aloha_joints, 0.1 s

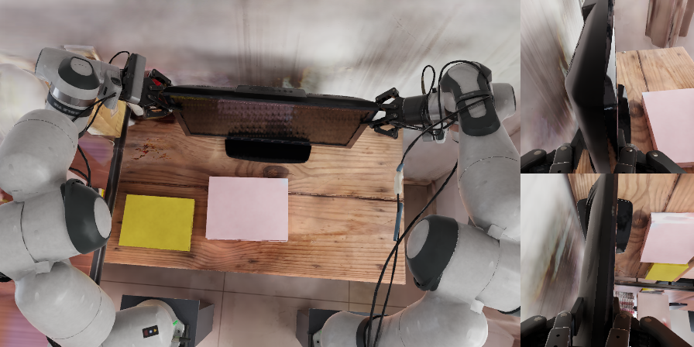R joints -28 24 10 -106 50 104 45, 601 -283 341, 6 81 -59, -100 2 -8, 35. L joints 18 24 -3 -106 -53 105 134, 609 239 341, 3 -81 -59, -100 1 -8, 39. Camera 135 -24 1401, 26 2 -97, 7 -100 0
[0.315, 0.419, -0.054, -1.847, -0.927, 1.827, 2.337, 0.44, -0.494, 0.427, 0.169, -1.846, 0.872, 1.818, 0.779, 0.40]

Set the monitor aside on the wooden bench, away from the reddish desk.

[0.322, 0.391, -0.056, -1.841, -0.931, 1.786, 2.316, 0.00, -0.505, 0.401, 0.170, -1.835, 0.876, 1.773, 0.795, 0.00]
